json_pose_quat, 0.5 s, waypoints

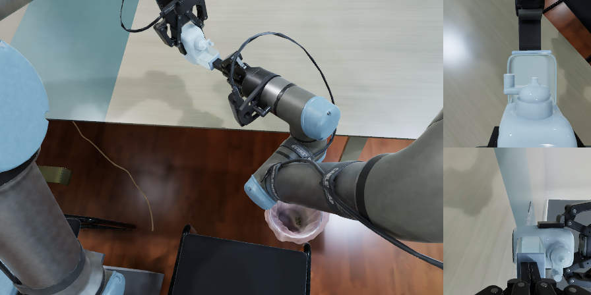R 553 144 147, 55 80 -25, 15 21 97, 4. L 608 223 150, -15 -21 -97, -82 57 0, 60. Camera 76 0 765, 38 14 -91, 18 -98 -8
{"right": {"position": [0.553, 0.144, 0.147], "rotation": [0.179, 0.236, 0.756, 0.584], "gripper": 0.004}, "left": {"position": [0.608, 0.223, 0.150], "rotation": [0.115, 0.461, -0.878, 0.061], "gripper": 0.060}}

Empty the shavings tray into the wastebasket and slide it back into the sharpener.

{"right": {"position": [0.563, 0.157, 0.144], "rotation": [0.180, 0.237, 0.756, 0.583], "gripper": 0.000}, "left": {"rotation": [0.116, 0.461, -0.878, 0.061], "gripper": 0.021}}
